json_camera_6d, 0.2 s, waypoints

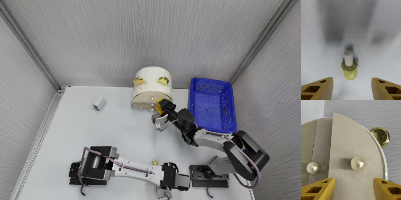R 42 23 842, -68 -57 46, 4 -66 -75, 43. L 35 353 789, -9 26 96, -97 19 -14, 43. Camera 930, 3 -51 -86
{"right": {"position": [0.042, 0.023, 0.842], "rotation": [-0.736, 0.491, -0.465, 0.038, -0.656, -0.754], "gripper": 0.043}, "left": {"position": [0.035, 0.353, 0.789], "rotation": [0.217, 0.947, -0.238, -0.972, 0.186, -0.145], "gripper": 0.043}}

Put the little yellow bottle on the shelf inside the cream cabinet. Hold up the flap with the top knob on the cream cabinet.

{"right": {"position": [0.040, 0.020, 0.840], "rotation": [-0.735, 0.489, -0.469, 0.045, -0.654, -0.755], "gripper": 0.044}, "left": {"position": [0.033, 0.354, 0.789], "rotation": [0.207, 0.949, -0.238, -0.974, 0.176, -0.145], "gripper": 0.044}}
